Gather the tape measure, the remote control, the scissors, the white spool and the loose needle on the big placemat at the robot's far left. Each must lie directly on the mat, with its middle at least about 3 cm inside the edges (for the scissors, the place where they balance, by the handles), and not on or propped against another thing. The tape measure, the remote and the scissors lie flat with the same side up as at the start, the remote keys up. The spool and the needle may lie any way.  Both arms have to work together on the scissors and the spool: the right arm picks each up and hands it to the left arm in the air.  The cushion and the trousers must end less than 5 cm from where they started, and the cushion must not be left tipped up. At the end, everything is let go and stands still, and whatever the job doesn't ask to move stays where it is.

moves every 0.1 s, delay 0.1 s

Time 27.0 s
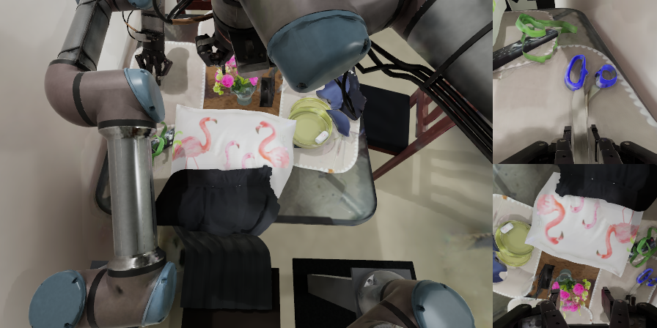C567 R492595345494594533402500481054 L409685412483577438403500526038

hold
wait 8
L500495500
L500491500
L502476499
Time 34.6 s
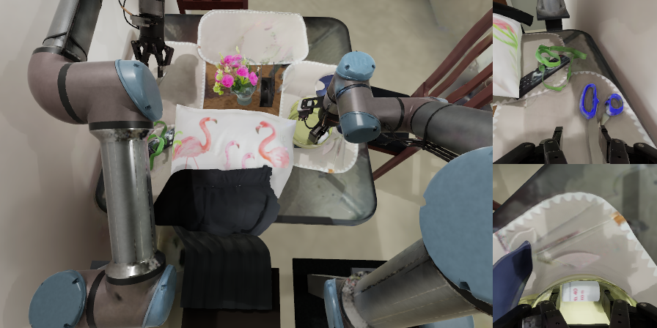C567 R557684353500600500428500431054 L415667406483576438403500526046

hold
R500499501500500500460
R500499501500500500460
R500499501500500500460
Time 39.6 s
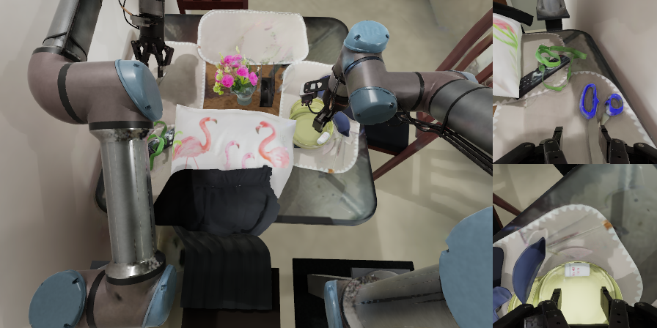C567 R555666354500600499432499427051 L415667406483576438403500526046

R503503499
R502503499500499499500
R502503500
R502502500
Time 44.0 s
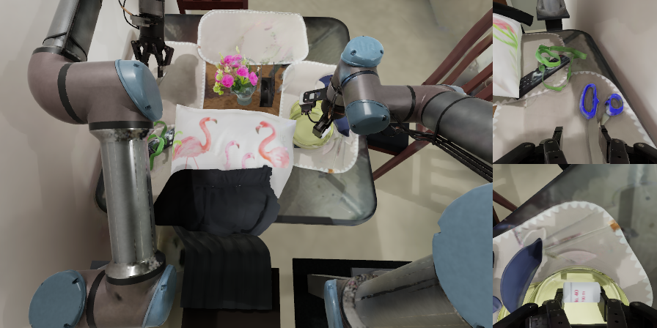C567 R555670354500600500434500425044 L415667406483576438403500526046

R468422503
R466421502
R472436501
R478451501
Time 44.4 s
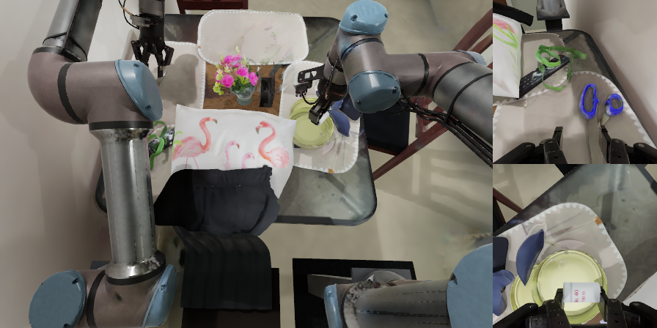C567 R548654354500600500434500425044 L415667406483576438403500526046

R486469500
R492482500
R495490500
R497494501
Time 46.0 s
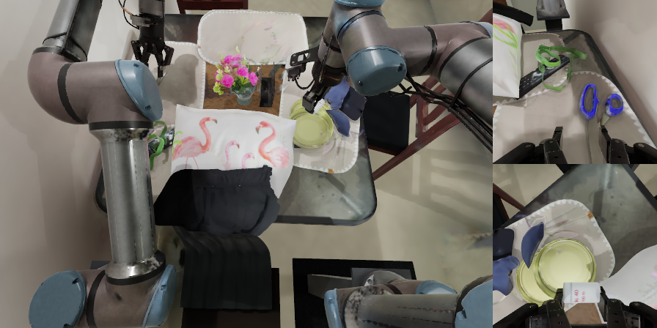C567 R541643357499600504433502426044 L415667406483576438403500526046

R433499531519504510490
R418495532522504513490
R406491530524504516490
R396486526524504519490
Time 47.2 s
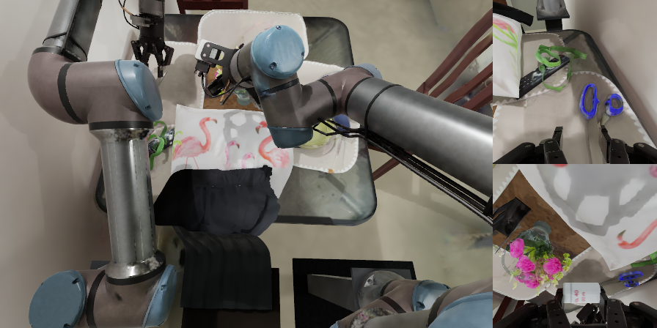C567 R476630368459575552425506434044 L415667406483576438403500526046

R454484480506497514490
R471491486504498509490
R484496491502499505490
R492500495
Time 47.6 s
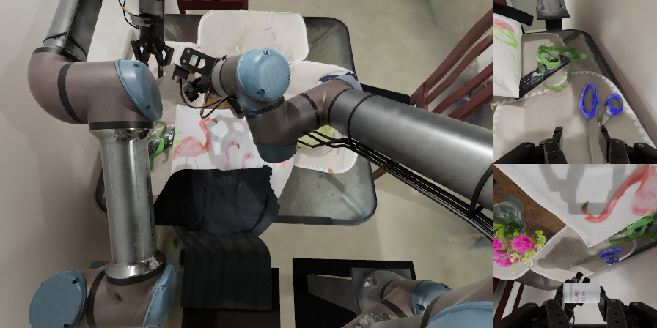C567 R463625363449565556427501432044 L415667406483576438403500526046

R496502497
R498503499
R499503499
R500503500
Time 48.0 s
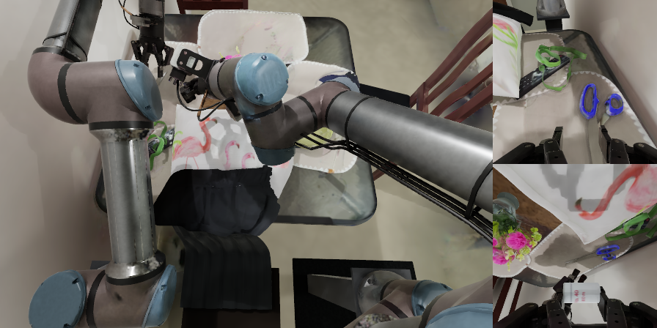C567 R462624362448564556427500432044 L415667406483576438403500526046

R500502500
hold
hold
L504496498500500498500
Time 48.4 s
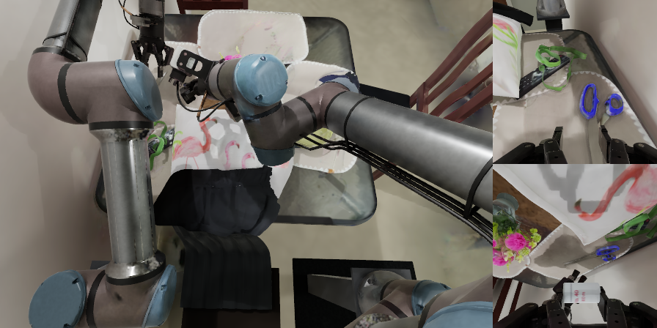C567 R462625362448564556427500432044 L415667406483576438403500526046

L512487491500501493500
L526473481500503484500
L541456468500505475500
L556440455501507465500
L568428443503509458500
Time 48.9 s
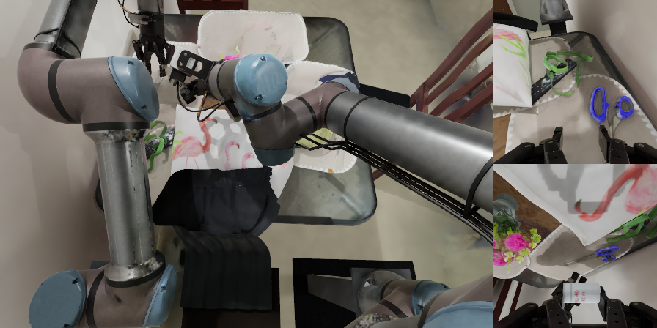C567 R462625362448564556427500432044 L422660400493578437405514529046

L578419433506510452500
L562436446506508462500
L564434442508508460500
L565435439510508460500
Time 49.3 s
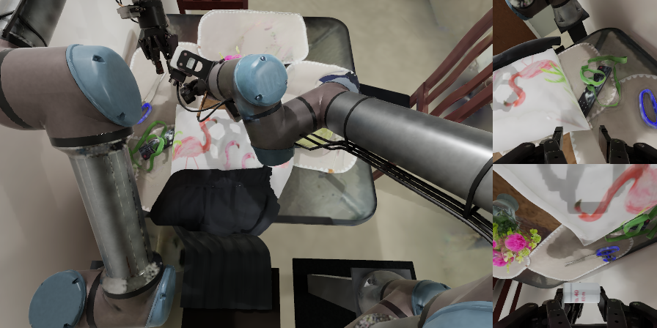C567 R462625362448564556427500432044 L437645388514578439417542535046

L567434435512508459500
L565436435514508460500
L557445442513507465500
L543458455511505473500
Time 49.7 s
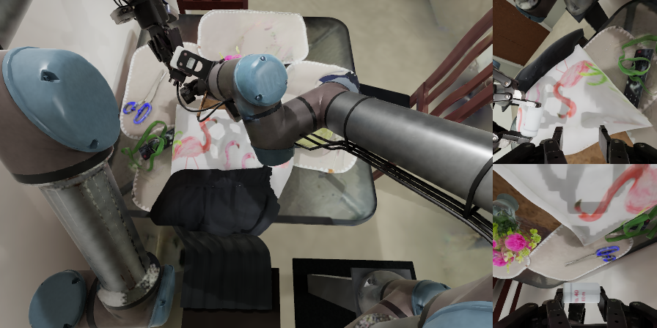C567 R462625362448564556427500432044 L454628371538574444440566546046

L528473470508503483500
L516484482505501490500
L508492491503501495500
L504496496
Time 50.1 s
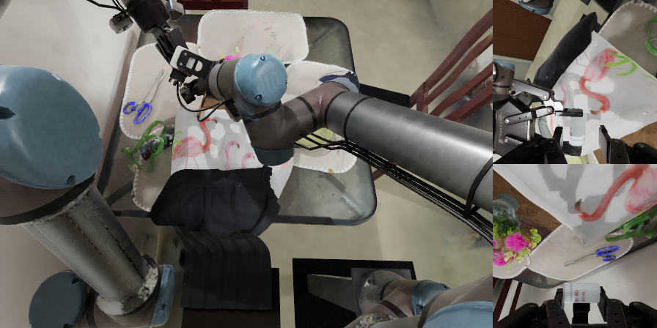C567 R462625362448564556427500432044 L461622364547571448451570551046

L502498498
L501498499
hold
hold
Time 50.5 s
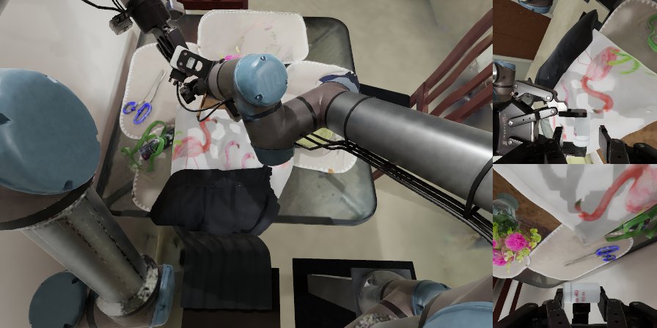C567 R462625362448564556427500432044 L461621363548571448452571552046

L504506496
L512518487
L516524483
L514521485
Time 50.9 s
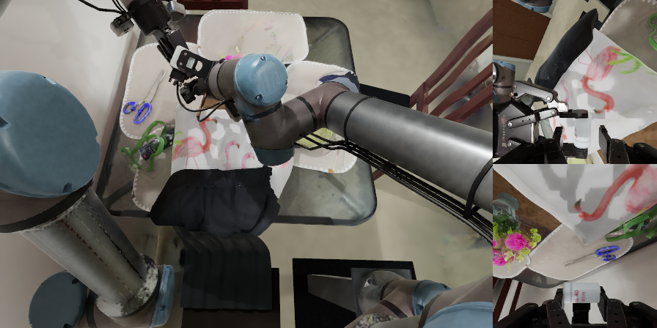C567 R462625362448564556427500432044 L463623361548571448452571552046

L510515489
L506509494
L503505497
L501502499
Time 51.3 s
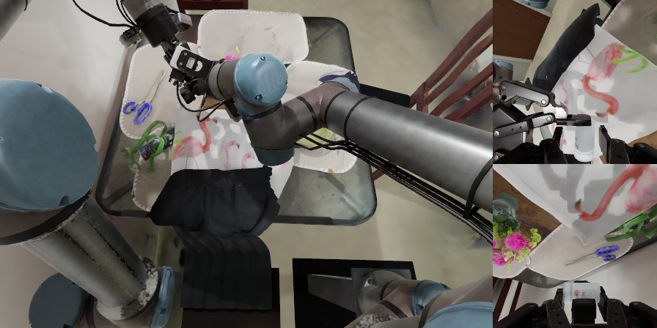C567 R462625362448564556427500432044 L465626359548571448452571552046

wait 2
L499499501
L499499501
L499499501
hold
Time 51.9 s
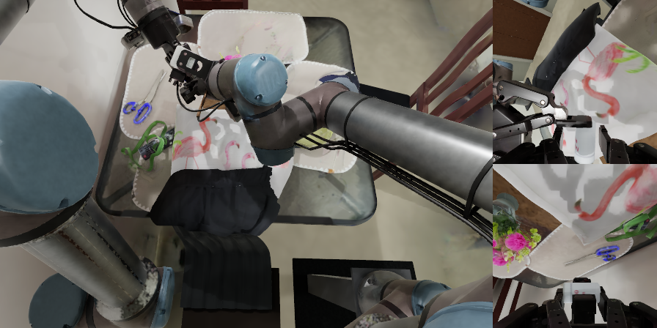C567 R462625362448564556427500432044 L465627358548571448452571552046

L499500501500500500460
L499500501500500500460
L500501500500500500460
hold
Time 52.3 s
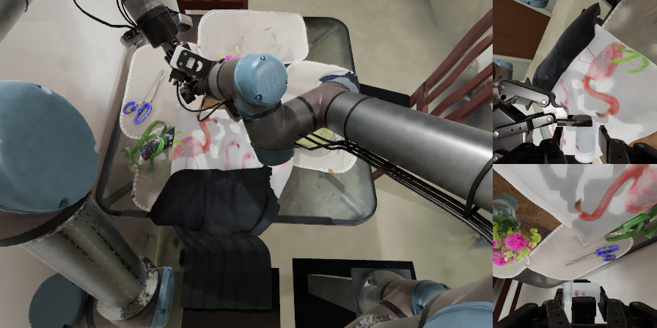C567 R462625362448564556427500432044 L465626359548571448452570552032

L500501500499500500468
L502501498499500500480
L502500498499500500480
L502500498499500500480
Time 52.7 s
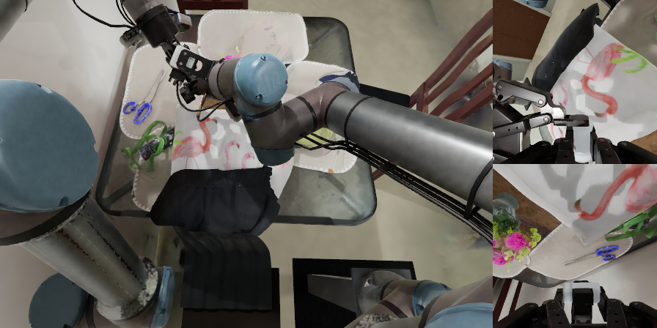C567 R462625362448564556427500432044 L465627359548571448452570552020

L502500498
L502500498
L502500499
L502500499
L502500499
L502500499
L502500499
L502500499
L502500499
L502500499
L502500498
L502500498
R500502500500500500520 L502500498
R500502500500500500520 L502500499
R500502500500500500520 L502500499
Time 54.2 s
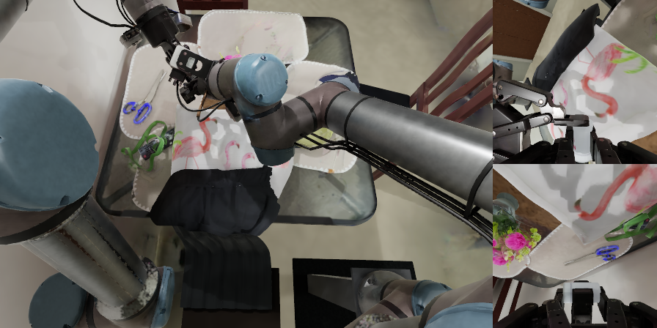C567 R462625362448564556427500432044 L465627359548571448452570552020

R500501500500500500520 L502500499
R500502500499500500516
R500502500
R500502500
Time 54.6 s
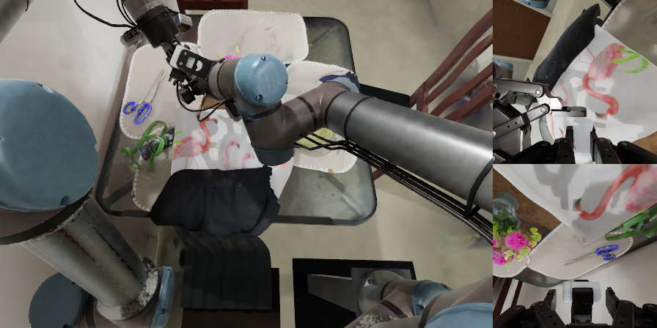C567 R462625362448564556427500432064 L465627359548571448452571552020

hold
hold
hold
hold
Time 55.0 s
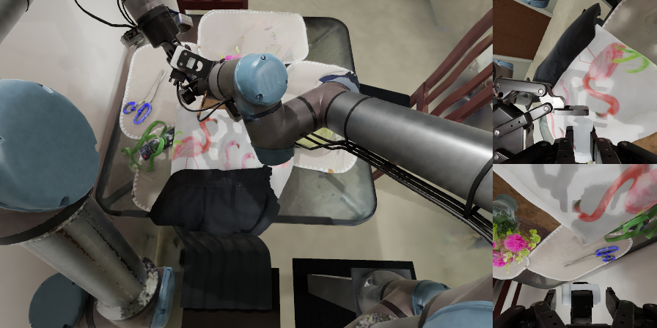C567 R462625362448565556427499432064 L465627359548571448452571552020

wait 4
R504494496
R507488493
R518471483
R529457473
R538446466
R545439462
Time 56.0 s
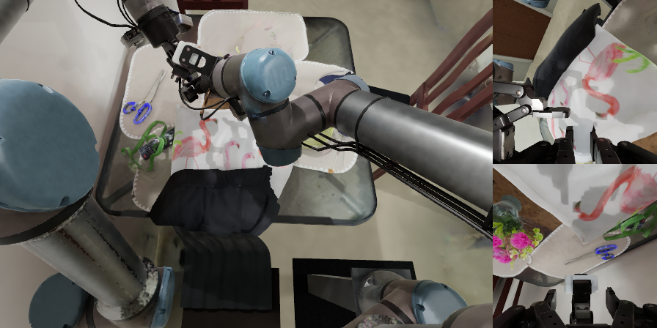C567 R466617358448564556427500432064 L465627359548571448452571552020

R549436460
R550434459
R539450469
R539450468
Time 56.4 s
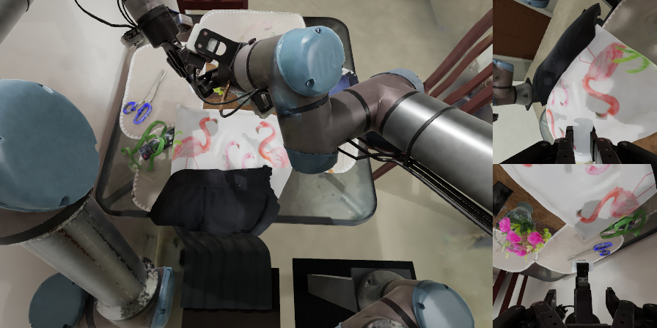C567 R476604350448564556427500432064 L465627359548571448452571552020

R540449468
R534457473
R528466478
R518479485
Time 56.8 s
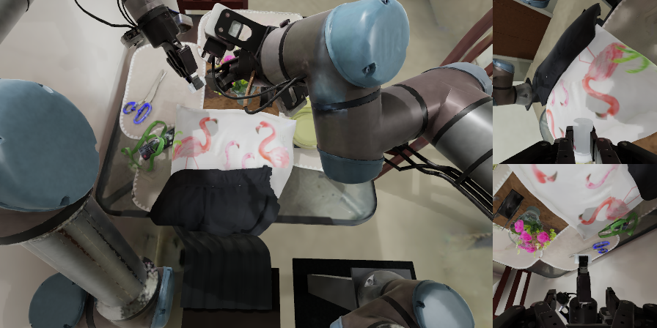C567 R485592343448564556427500432064 L465627359548571448452571552020

R510488491
R505494495
R503497497
R501498498
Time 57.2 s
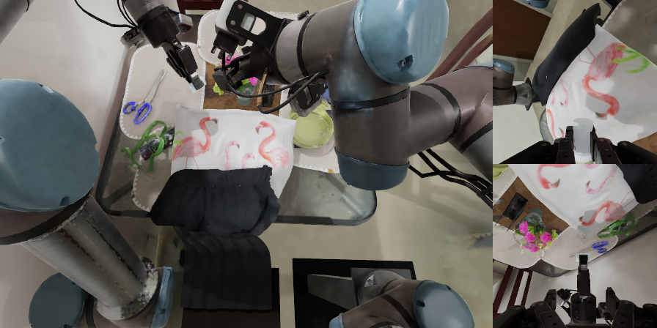C567 R488588340448565556427499432064 L465627359548571448452571552020

hold
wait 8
L498504502
L493513510502499503490
L486526521504497508490
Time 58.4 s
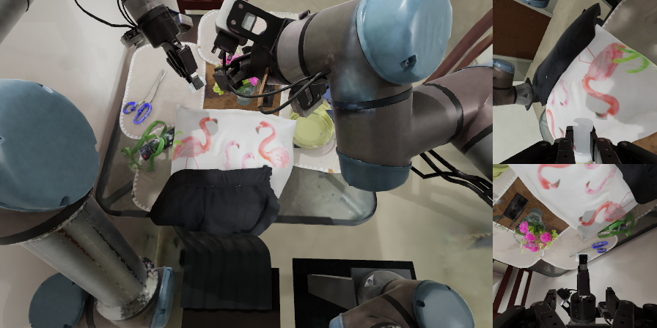C567 R488587340448564556427500432064 L465627359548571448452571552020

L477542535506495513490
L467558549508493518490
L458571563510490522490
L450581573513487526490
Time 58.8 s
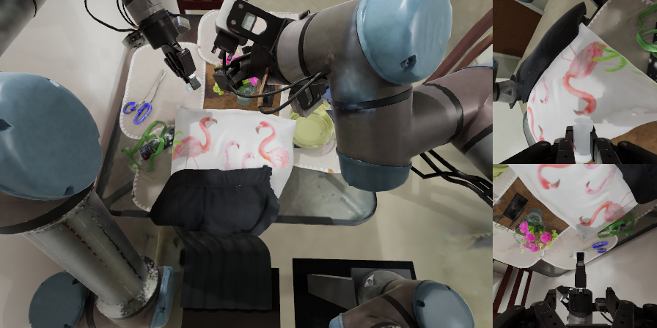C567 R488587340448564556427500432064 L459638368541579454442561554020

L443586582515484528490
L455567564512487522490
L452567567514485522490
L449565568515483523490
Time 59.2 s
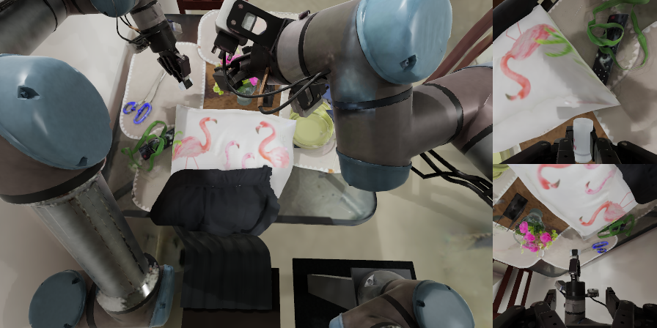C567 R488587340448565556427499432064 L449655384529590466427544552020

L444567573517480524490
L441566574518479524490
L443560570519478522490
L448551562517480519490
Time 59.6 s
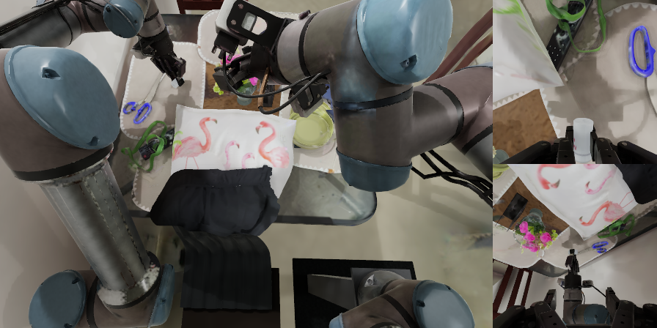C567 R488587340448564556427500432064 L436670401515597483413521545020

L457541550515482516490
L468529537511487512490
L479519523507491508490
L488511513504495504490
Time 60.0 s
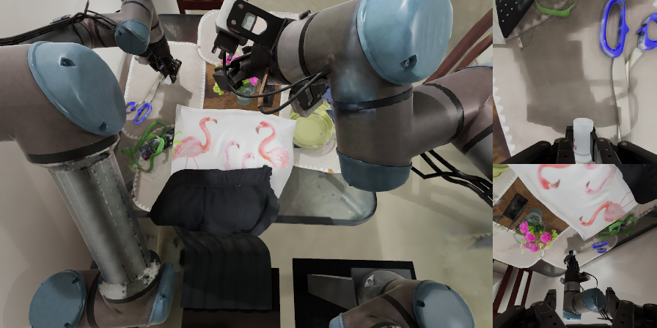C567 R488587340448564556427500432064 L425682415502600498405502532020

L494506506502497502490
L497503503
L499502501
hold
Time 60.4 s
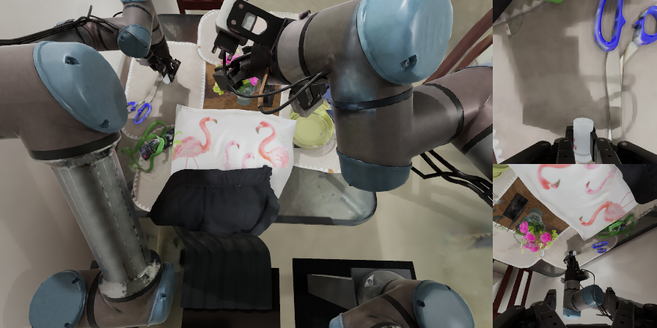C567 R488587340448564556427500432064 L423683417500600500404500529020

hold
L500505500
L500509500
L500510500
L500511500
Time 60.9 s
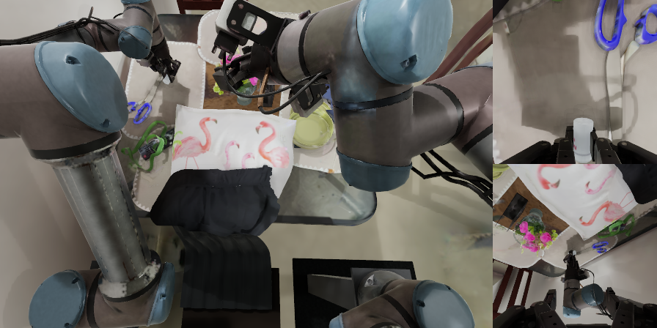C567 R488587340448564556427500432064 L423684417500600500404500529020

L500509500
L500507500
L500504500500500500516
L500502500500500500516
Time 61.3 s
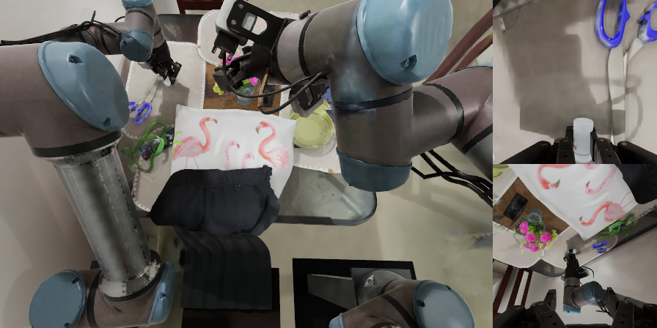C567 R488587340448564556427500432064 L423687417500600500404500529020

L500501500500500500516
L500500499500500500516
L500500499500501500509
hold
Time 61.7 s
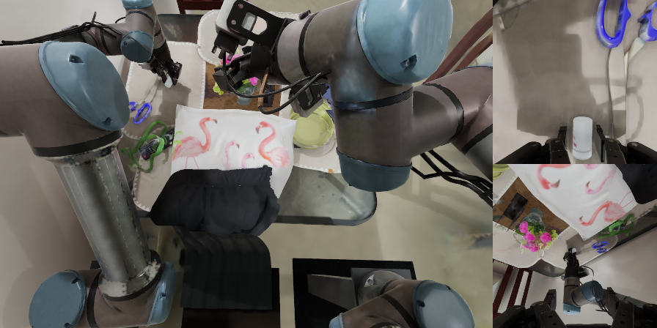C567 R488587340448564556427500432064 L423687417500600500404500529036

hold
hold
hold
hold
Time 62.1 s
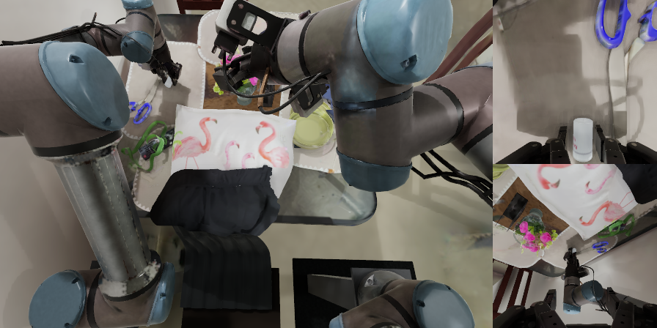C567 R488587340448564556427500432064 L423687417500600499405500530036

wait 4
L500495501
L500491501
L500476498
L499461496
L498450483500499500488
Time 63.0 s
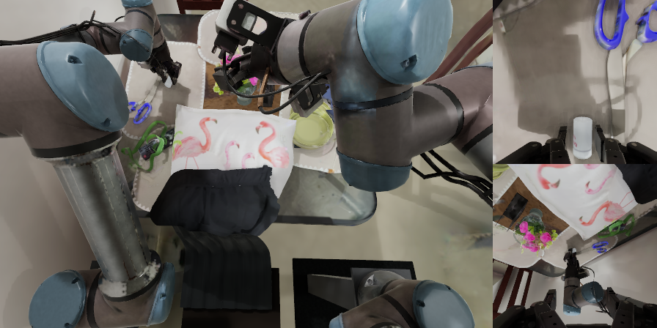C567 R488587340448564556427500432064 L423684417500600500405500530036

L496443471500499500488
L496452471500500500488
L497464473
L498478482
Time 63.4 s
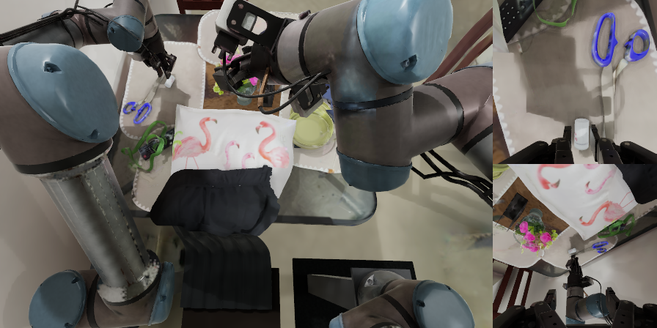C567 R488587340448564556427500432064 L422671411500600500404500529024

L499488489
L500494494
L500498497
hold
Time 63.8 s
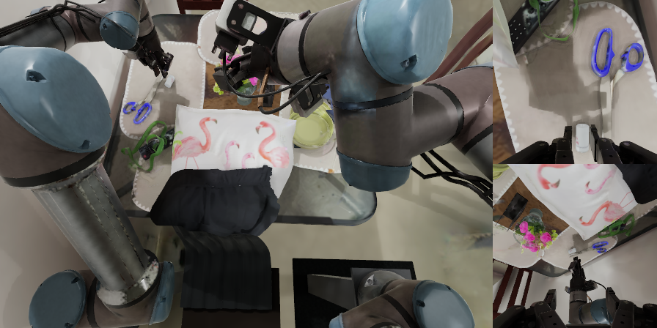C567 R488587340448564556427500432064 L422668408500600500405500530024

hold
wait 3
L498500495
L494499480500505500500
L489497457500510500500
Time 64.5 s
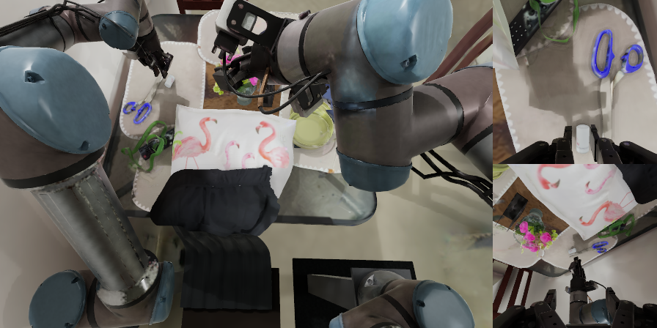C567 R488587340448564556427500432064 L422668407500600499405500530024

L485495430501516500500
L482496406501522500500
L482500386501525500500
L485505376500527500500
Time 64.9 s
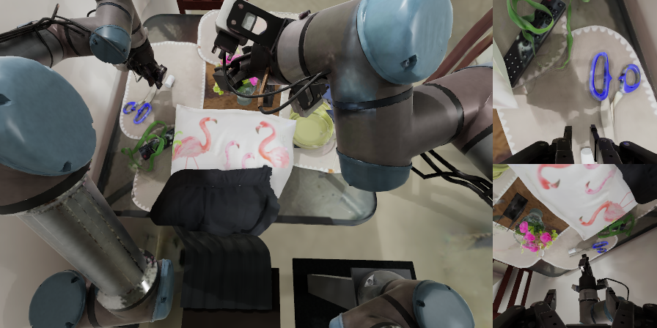C567 R488587340448564556427500432064 L418667393500600500409500541024

L489510376500527500500
L493513388500524500500
L496513412500519500500
L498510441500512500500
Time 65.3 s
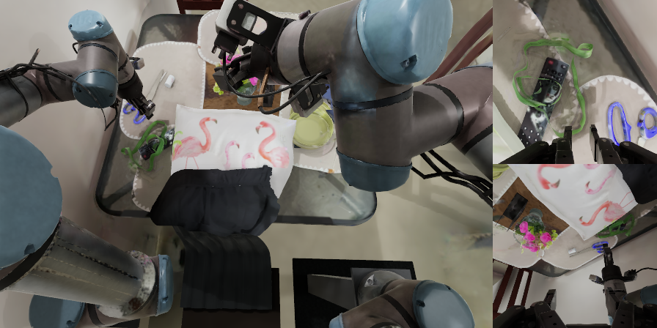C567 R488587340448564556427500432064 L415669362500600500421500562024

L499506465500507500500
L500503482500504500500
L500501491
L500500496
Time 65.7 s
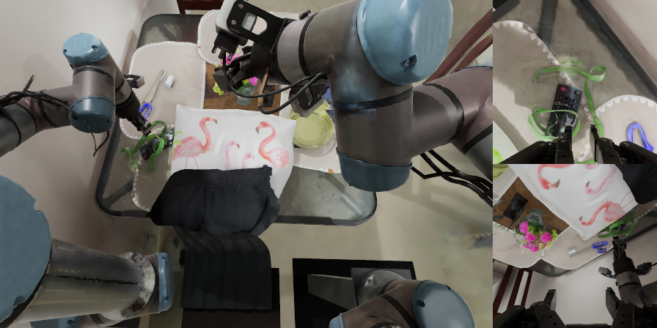C567 R488587340448564556427500432064 L414671353500600500425500566024

hold
hold
hold
hold
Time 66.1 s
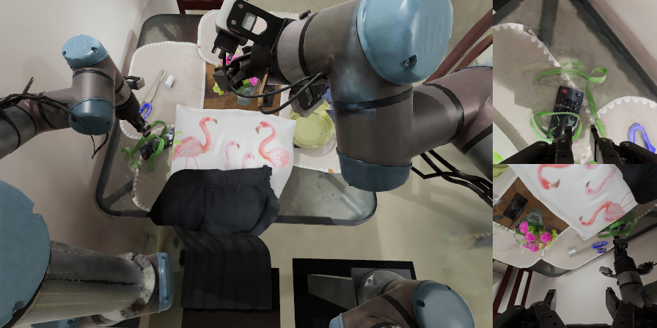C567 R488587340448564556427500432064 L414671353500600500426500567024

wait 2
L500511502
L500532503500498500500
L500544502
L501540500
L501529499
L501518499
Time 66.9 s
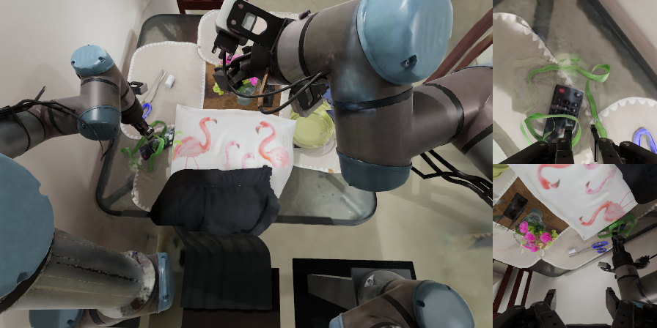C567 R488587340448564556427500432064 L414679353500600500425500566024

L501510499
L501506499
L501504499
hold
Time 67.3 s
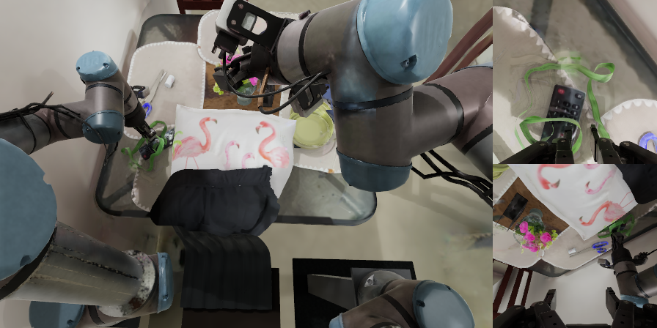C567 R488587340448564556427500432064 L414681353500600500424500565024

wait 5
L500498501
L499498501
L499498501
L499498501
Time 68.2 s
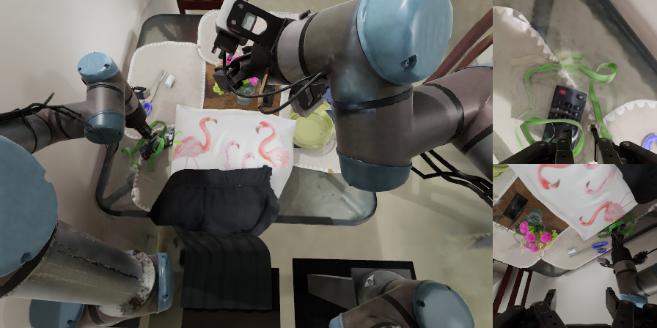C567 R488587340448564556427500432064 L414682353500600499424500565024

hold
hold
hold
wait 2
L501501500500500500476
